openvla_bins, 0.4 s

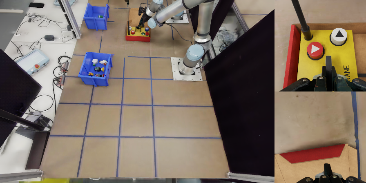R -98 -944 1507, 17 50 85, 20 -86 46, 0. L 12 -622 1369, -53 37 76, 5 -88 47, 10. Camera 1020, 3 -46 -89

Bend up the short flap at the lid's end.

170 103 164 120 175 212 0 128 128 128 128 128 128 1
